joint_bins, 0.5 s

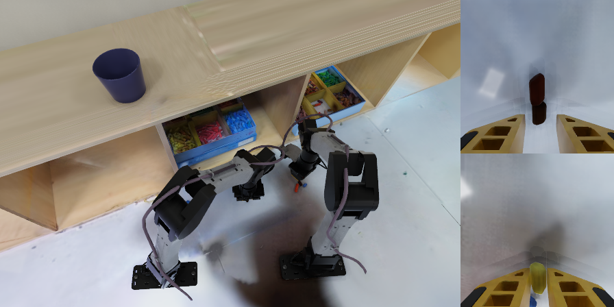R joints -3 106 65 -51 1 -41, 314 -250 21, -1 0 -100, 61 -79 -1, 10. L joints -49 113 77 -52 2 -48, 236 -48 25, 0 -4 -100, -1 -100 4, 22. Camera -99 31 913, 50 -3 -86, -6 -100 0

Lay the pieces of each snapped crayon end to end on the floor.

154 97 114 115 124 180 0 140 100 111 125 126 166 62
